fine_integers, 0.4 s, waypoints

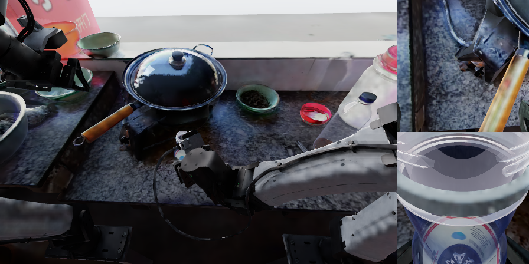R 215 63 119, 75 50 -43, 57 -82 3, 64. L 271 347 321, 47 -3 -88, -3 -100 2, 98. Camera -79 0 566, 65 5 -75, 5 -100 -3
21532,6306,11856,-23166,-7455,-14735,6391,27075,34741,32082,30264,-429,7525,9820

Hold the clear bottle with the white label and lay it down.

21892,5618,14117,-23906,-6164,-13609,5703,27066,34737,32080,30263,-429,7520,9820
